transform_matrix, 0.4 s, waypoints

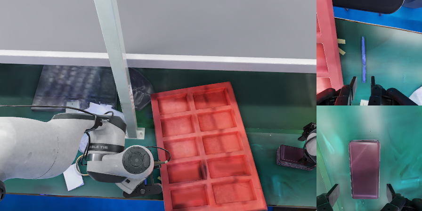R 359 -518 98, 2 9 -100, -98 18 0, 84. L 272 63 90, 22 3 -97, -18 98 -1, 29. Camera -27 -21 1130, 47 3 -88, 5 -100 -1
right matrix: -0.180 -0.984 0.016 0.359 -0.979 0.181 0.091 -0.518 -0.092 0.001 -0.996 0.098; gripper: 0.084
left matrix: -0.959 -0.175 0.223 0.272 -0.172 0.984 0.035 0.063 -0.226 -0.005 -0.974 0.090; gripper: 0.029

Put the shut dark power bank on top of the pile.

right matrix: -0.163 -0.987 0.011 0.357 -0.983 0.163 0.085 -0.521 -0.086 0.003 -0.996 0.100
left matrix: -0.959 -0.174 0.224 0.273 -0.171 0.985 0.033 0.062 -0.226 -0.007 -0.974 0.091
